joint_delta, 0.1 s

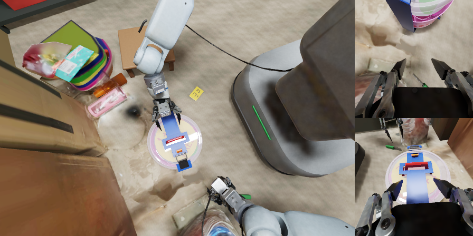R joints -20 33 -50 83 30 3 -44, 399 -139 195, 5 71 -71, 100 -7 0, 83. L joints 68 -51 -6 -106 22 43 58, 319 157 143, 13 -31 -94, -93 -36 -1, 66. Camera 418 -16 937, -8 -19 -98, -92 39 0

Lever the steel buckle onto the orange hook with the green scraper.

R495500500490502508499501 L646486398477463494412492
